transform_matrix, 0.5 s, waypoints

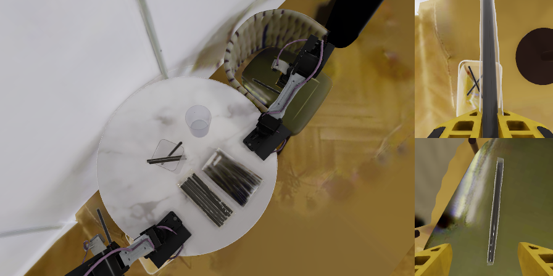R 133 -618 -70, 35 13 -93, 36 -93 0, 56. L 107 501 -46, 37 -14 -92, -8 -99 12, 9. Camera -45 82 1112, 18 -17 -97, -70 -71 0
right matrix: 0.866 0.360 0.348 0.133 0.336 -0.933 0.130 -0.618 0.371 0.004 -0.929 -0.070; gripper: 0.056
left matrix: 0.925 -0.075 0.373 0.107 -0.025 -0.990 -0.139 0.501 0.380 0.119 -0.917 -0.046; gripper: 0.009

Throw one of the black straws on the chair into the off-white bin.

right matrix: 0.875 0.265 0.404 0.129 0.236 -0.964 0.123 -0.644 0.422 -0.012 -0.906 -0.100
left matrix: 0.959 -0.043 0.280 0.070 0.002 -0.987 -0.159 0.506 0.283 0.153 -0.947 -0.114; gripper: 0.004
